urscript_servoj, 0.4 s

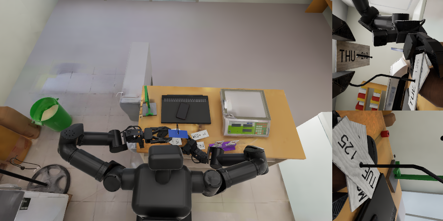R joints 96 -110 -39 -130 -47 -24 -27, 337 -64 16, 62 72 -31, 76 -65 0, 91. L joints 56 116 27 -140 -103 27 12, 290 -30 204, 12 -99 -5, 98 13 -16, 55. Camera -115 -23 1255, 48 2 -88, 4 -100 0
servoj([1.6732, -1.9168, -0.6788, -2.2723, -0.8162, -0.4216, -0.4665]) # right
rq_move(31) # right
servoj([0.9859, 2.0310, 0.4683, -2.4441, -1.7948, 0.4744, 0.2053]) # left
rq_move(119) # left

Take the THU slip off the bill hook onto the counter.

rq_move(84) # right
servoj([1.1288, 2.0870, 0.4858, -2.3542, -1.9513, 0.5639, 0.1443]) # left
rq_move(145) # left
